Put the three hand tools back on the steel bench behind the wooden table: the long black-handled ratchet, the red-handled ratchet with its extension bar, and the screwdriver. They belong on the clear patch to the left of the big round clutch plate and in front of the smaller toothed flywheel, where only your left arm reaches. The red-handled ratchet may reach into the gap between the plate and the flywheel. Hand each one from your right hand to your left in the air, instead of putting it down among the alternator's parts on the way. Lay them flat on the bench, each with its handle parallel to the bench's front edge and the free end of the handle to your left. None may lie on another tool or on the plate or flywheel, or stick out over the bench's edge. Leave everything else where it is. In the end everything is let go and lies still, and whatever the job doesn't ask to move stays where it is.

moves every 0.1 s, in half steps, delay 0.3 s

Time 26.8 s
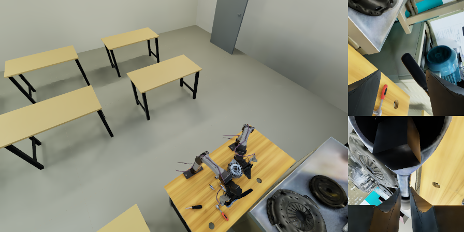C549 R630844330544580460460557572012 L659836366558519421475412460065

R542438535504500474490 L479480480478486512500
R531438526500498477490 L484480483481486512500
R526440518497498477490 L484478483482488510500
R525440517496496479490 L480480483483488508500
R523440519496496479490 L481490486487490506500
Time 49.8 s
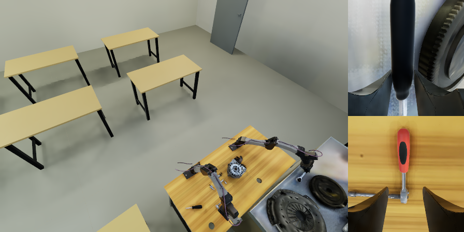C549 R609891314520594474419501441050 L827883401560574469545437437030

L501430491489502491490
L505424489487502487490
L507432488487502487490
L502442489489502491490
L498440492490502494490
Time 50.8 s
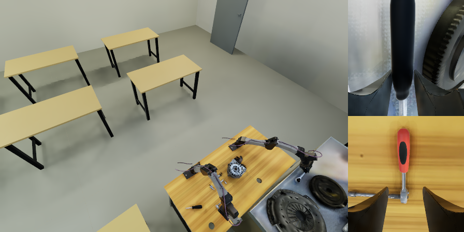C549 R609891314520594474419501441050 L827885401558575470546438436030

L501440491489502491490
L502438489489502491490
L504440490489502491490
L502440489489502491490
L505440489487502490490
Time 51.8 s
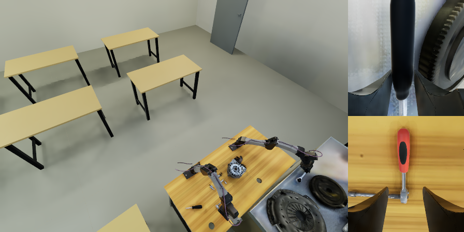C549 R609892314520594474419501441050 L828884401560574469545437437030

L502444489489502491490
R503520499 L509444477484502488490
R507540497 L513446463480504487490
R505536496 L509450466480504490490
R505538496 L504466470483504494490
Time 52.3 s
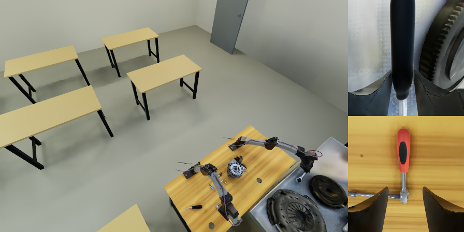C549 R609892314520594474419501441050 L828884401560574469545437437030

R506534494 L502478473484504495490
R507536493 L502478473483504494490
R505528496 L497474477484504495490
R507524497 L485466486487504502490
R508518495 L484462488491504499490
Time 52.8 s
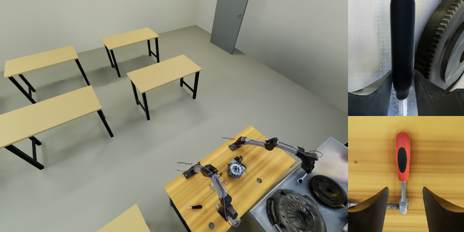C549 R609899314520594474419501441050 L831885398563570466542432439030

R508520495 L484466488491504499490
R508522495 L484470488491504499490
R508522495 L486474489492504502490
R508522495 L484480488492504502490
R507518497 L487480487492504502490
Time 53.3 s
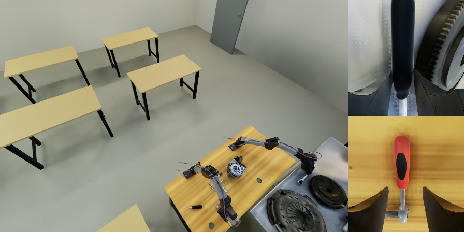C549 R609903313520595474419501441050 L833887398565568465541430442030

R507512497 L484480488493504503490
R507506497 L484480488493504503490
R507504497 L486480489493504503490
R507502497 L486480489493504503490
R507502497 L486480489493504503490
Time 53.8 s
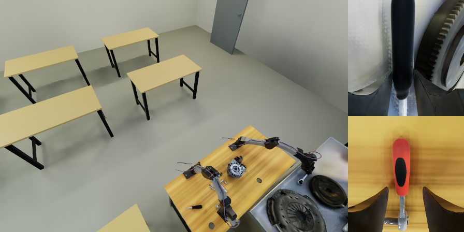C549 R609906313520595475419501441050 L833887398565567464541429442030

R507504497 L486480489493504503490
R507504497 L486480489493504503490
R507504497 L486480489493504503490
R507502497 L486480489493504503490
R507502497 L487480490494504501490
R507502497 L492480490
R506502499 L495480492
R507502497 L497480493
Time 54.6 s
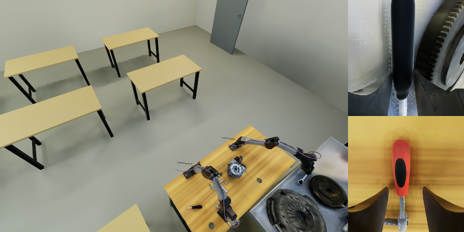C549 R609906313520595474419501441050 L832887397564568463542429443030

R507502497 L497480493
R507502497 L495480492
R507502497 L497480493
R507500497 L497480493
R507500497 L497480493
R507500497 L497480493
R507500497 L497480493
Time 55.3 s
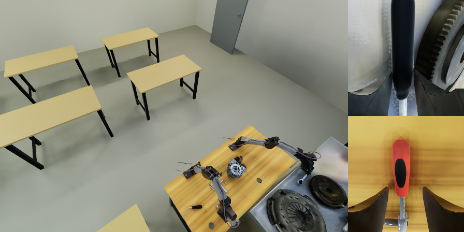C549 R609906313520595475419501441050 L831887397563568463542429443030

R507500497499502497460 L497480493498502496515
R507500497499502497460 L497480493498502496515
R506500499500500500467 L500482493498502496514
R504500498500500500483 L501494498
R504500498500500500483 L504504500
R504500498500500500483 L504504500
R504500498 L504504500
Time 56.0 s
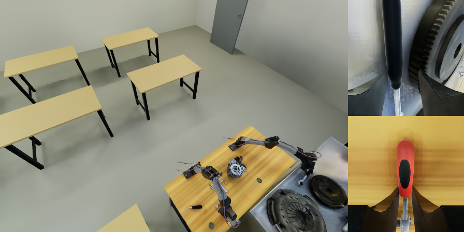C549 R609906313520595474419501441018 L830884396563567460541428445044

R504486498 L502492501
R504472498501500498490 L499480502500498496500
R504444498503500495490 L494458501496498491500
R509418494502500492490 L492438502493498489500
R526380492496504476490 L469416500487500483520
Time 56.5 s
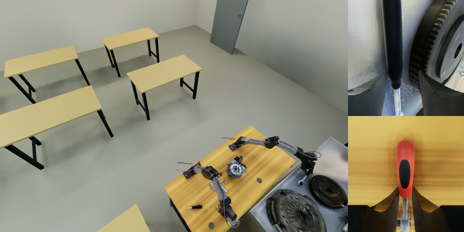C549 R609906313520595475419501441018 L830884396562567460542428445044

R542352497491510461490 L448402496481502477520
R548350513492514453490 L427422500482502480512
R554342515489516446490 L421456498486502484500
R551360513486516449490 L436500501493500493500
R548376520491516450490 L440518503494498494500
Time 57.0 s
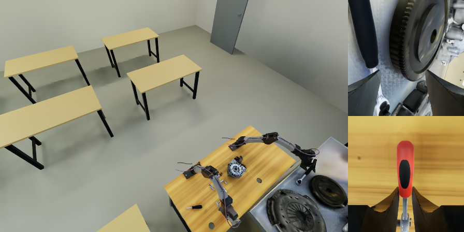C549 R610898317521596482418507444018 L824868396569554452533417454064

R544390532495516450490 L437516503493498493500
R535406538498512457490 L443508505495498492500
R539400540499512455490 L442494502493498489500
R544394543499510452490 L441488501490498487500
R544398543500508453490 L446500504494496491500
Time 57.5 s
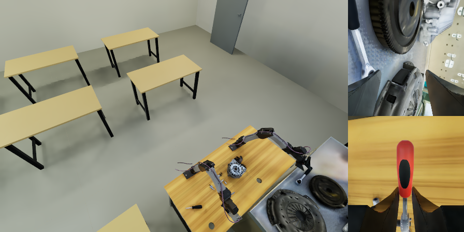C549 R617880319542587473416526453018 L808859394572540443523409465064

R545394549502506452490 L446504504493498493500
R547394553503504450490 L444502503491498492500
R542400549505502454490 L450506505494496494500
R544398555506500452490 L445504501494498494500
R545398556507498450490 L444502503491498492500
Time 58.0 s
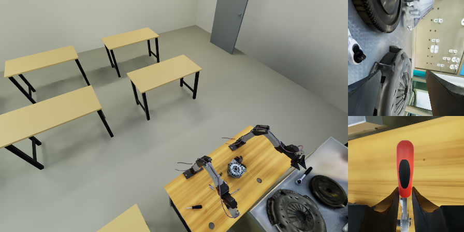C549 R623868324557576469420544460018 L792851393572525435512404476064

R540404557507496455490 L453506504494496494500
R541400560509494454490 L451508503493498496500
R541398563511492451490 L447506503490498496500
R536402560509492454490 L453510504492498498500
R536402564513488456490 L452508501494498499500
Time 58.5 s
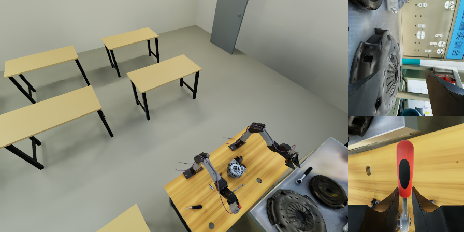C549 R631858330572562469431563465018 L777845392569512429504401487064

R538402568514484455490 L448506501492498498500
R533408565512484458490 L455510501494498499500
R531408571516480458490 L452510501493500500500
R532406574516478458490 L451510500493500500500
R528410569514478462490 L453512500494500501500
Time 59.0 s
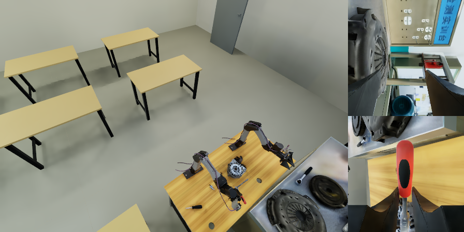C549 R639847335586545474449580469018 L761840392564501423500400498064

R526414572518474464490 L452510498493502503500
R525412574518472464490 L449510499492502502500
R523418570515474467490 L455514496493502503500
R523428573518470471490 L454516495495504504500
R526434572520466472490 L449516495495504504500
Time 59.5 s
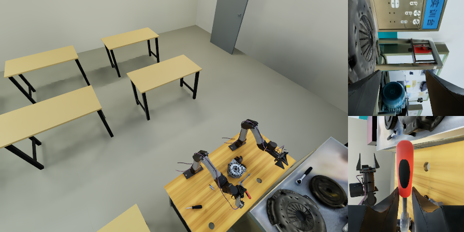C549 R647838343595527486470591473018 L746836392557492418498400509064

R522444563519468477490 L454516495497504505500
R525456562522466483490 L452512494497504505500
R526456561522464483490 L449514495496506507500
R524448557518466483490 L455516493497504505500
R522442560517462484490 L453518492498506508500
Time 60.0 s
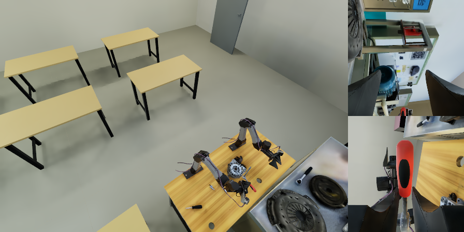C549 R655828352599510503491597478018 L730833391546485413501402518064

R521436562515460483490 L447518491498506508500
R518432558510464483490 L454518491500506507500
R513444567516464489490 L452518490500506507500
R511454570519464493490 L448518489502508508500
R510460565517466496490 L453522488502508508500
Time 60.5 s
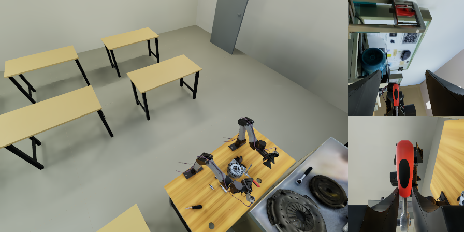C549 R662827360597501523501600490018 L713830391534479408507403525064

R506474567518468504490 L453522488502508508500
R499482570519468507490 L447524486504510509500
R495482565516472505490 L452526487506508509500
R494486560513474506490 L449522487505508508500
R493494550512478507490 L451524484506508509500
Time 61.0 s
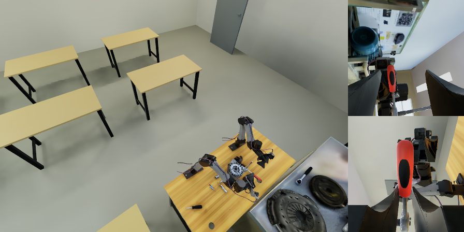C549 R667827372591497541501600505018 L698828391521476405515405527064

R493498542510482506490 L454528483506508509500
R491496530507488504490 L477528484506500506500
R490492520503492499490 L485528482507498504500
R490488513 L488534478510498504500
R489488510 L486534477510498504500
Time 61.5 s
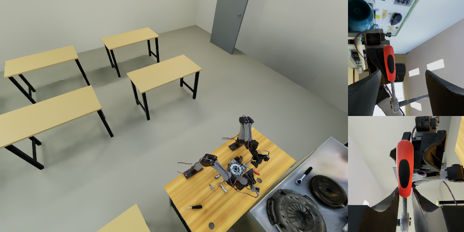C549 R668828381585497553494599515018 L683827391508475404524407527064

R489490510 L489536477511496502500
R489490510 L494536475511496502500
R490490508 L499536476511494502500
R490490508 L499536476511494502500
R492490509 L496534476511494502500
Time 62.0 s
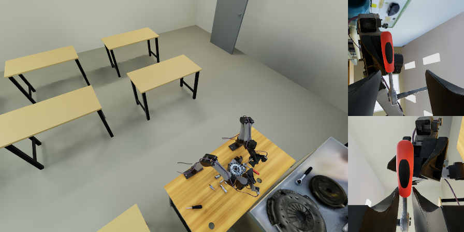C549 R668828382584497554493598516018 L676826392502473404528408526064

R493490507 L497534475510494499500
R493490507 L504534474510492499500
R493490507 L509534475510490499500
R493490507 L513532475510490499500
R493490507 L513532475510490499500
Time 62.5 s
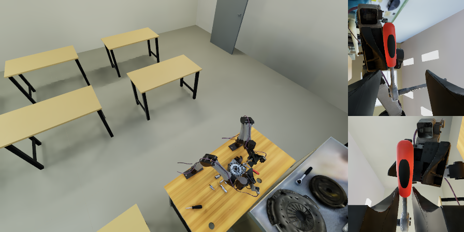C549 R668828382584497554493598516018 L673826392499473404531408525064

R493490507 L515532476510488499500
R494490506 L515532476509488496500
R495488504 L515532476509488496500
R495488504 L515532476509488496500
R495488504 L515532476511488497500
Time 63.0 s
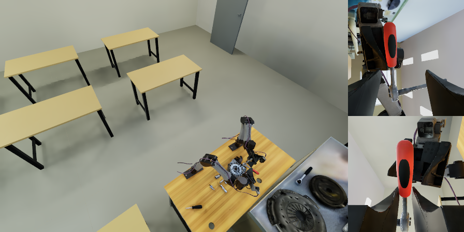C549 R668829383583497555493598516018 L672826392498473404532408525064

R495488504 L515532476511488497500
R495488504 L515532476509488496500
R495488504 L513532475509490496500
R496488502 L513532475511490497500
R496488502 L513532475511490497500
R500500500500500500490 L500500500500500500500
hold
L502504497
L504520486507496497500
L507528481508494498500
L507528481508494498500
L507528481508494498500
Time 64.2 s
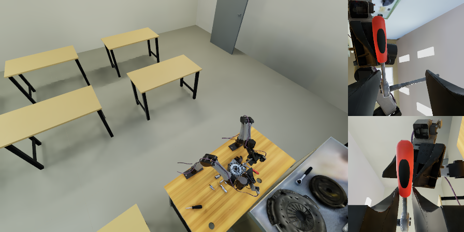C549 R668829383583497555493598516018 L672823394497470405534410527064

L513542456514488497500
L517556431519484495500
L518554433518484494500
L520538433513482494500
L521524435510480495500
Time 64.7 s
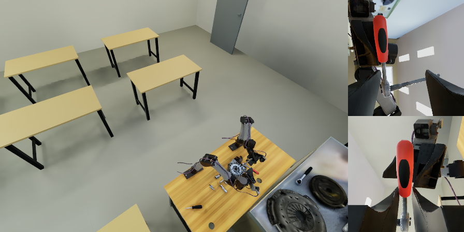C549 R668829383583497555493598516018 L671825393496472404534409525064

L522526429511478493500
L520526444510480492500
L521524447509482494500
L518520448507486493500
L516518447507486493500
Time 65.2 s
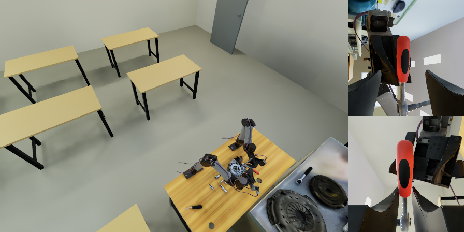C549 R668829383583497555493598516018 L672830384499479402533408520064

L518516452507486493500
L518516455506486494500
L519518453507486493500
L519524453509486494500
L519522453509486494500
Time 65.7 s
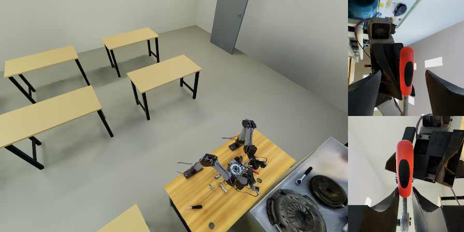C549 R668829383583497555493598516018 L673830379501479402533408520064

L520524460507486493500
L519524465507486493500
L519524469507486493500
L521522470506486494500
L521522470506486494500
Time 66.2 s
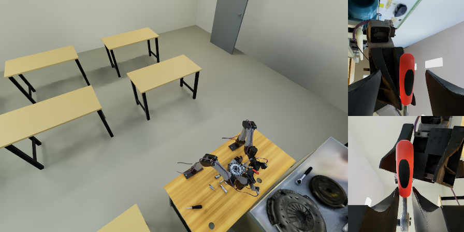C549 R668829383583497555493598516018 L672830376501480402532407519064

L521522470506488494500
L519522469506488494500
L518522471506488494500
L518522471506488494500
L518520471506488494500
L518520471506488494500
L518520471506488494500
L518520471506488494500
L517516468506486494500
L513512471506488494500
L510508480505492496460
L508506486502494497460
L506510490502494497460
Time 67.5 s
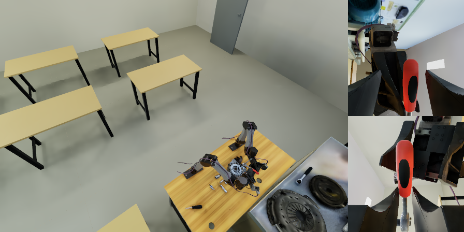C549 R668829383583497555493598516018 L673831374503481402531407519064

L505518489505496496475
L505524489507496497484
L504524490508496495485
L502524489508496495485
L502524489508496495490
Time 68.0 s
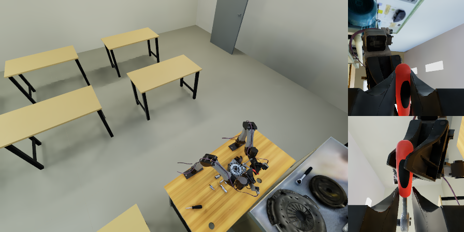C549 R668829383583497555493598516018 L674828373505479402530407521017

R500498500500500500534 L505524489508496495490
R500498500500500500534 L505524489508496495490
R500498500498500499527 L504522490507496497490
L503508495
L505504496
L505504496
L505504496
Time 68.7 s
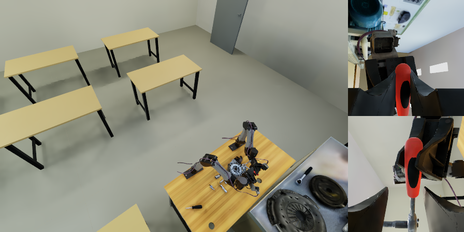C549 R668829383583497555493598517051 L674831372505483402528406518017

R482500484498500499521 L505504496
R466502467498500499521 L505504496
R447506453496502500512 L505504496
R432514435493508500500 L504502498
R427522432492510502500
R447524456493506503500 L503496499
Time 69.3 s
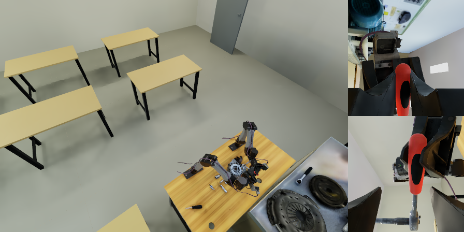C549 R665828382583497556494599515071 L674832372505483402528406518017

R449532461485514502500 L515498502503496499490
R442538460475522503500 L526500507508492498490
R435540449462532498500 L548498513514484497490
R436536444447534491500 L570480524513478494490
R443542444446536493482 L582464531510474492490
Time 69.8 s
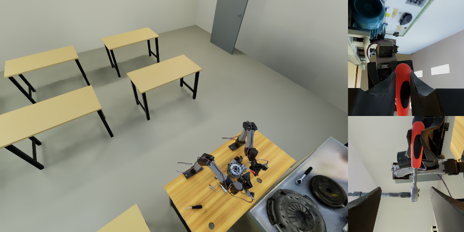C549 R654829372587501550491599513071 L675834371506486401528405515017

R445548440448538496483 L582458531509472489490
R442554438450538502490 L580460526511472490490
R440554437452538506500 L580456523509474489490
R437554438449534511500 L581454524509474489490
R434554439449532514500 L582456527511474490490
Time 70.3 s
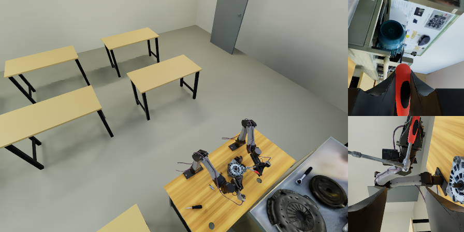C549 R641832364595509530494599488054 L688841374520507402523403498017

R431556436449528518500 L580458526512474488490
R429558440449526522500 L580458526512474488490
R428558442448522527500 L580460526513474490490
R428552442444518529500 L580462526513476490490
R424546440443514531500 L581462524513476490490
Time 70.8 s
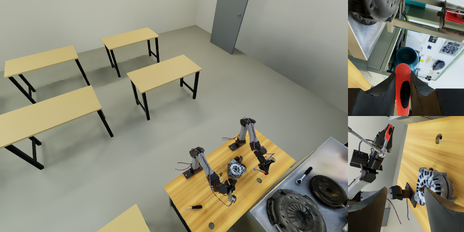C549 R628838355597522506482591464054 L705843378538523410519403483017

R424538437442512533500 L582468522515476491490
R421534437443508535500 L582478520517476492490
R417534440446504538500 L583490518521476492490
R415536440448498539500 L585500519525478494490
R412536444451492542500 L585498519525478494490
